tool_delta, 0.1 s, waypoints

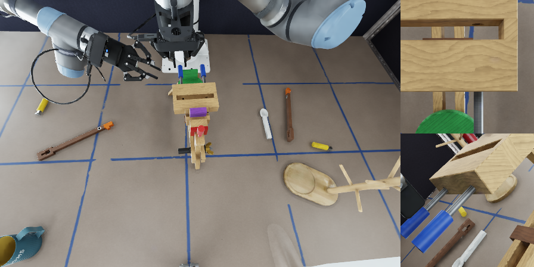R -129 438 423, 91 38 -20, -41 66 -63, 27. L -42 363 394, 0 99 10, -99 1 -11, 28. Camera 703, 4 91 41, 100 -5 0

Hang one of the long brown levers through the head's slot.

R499500501500500500501 L502500486499500499501
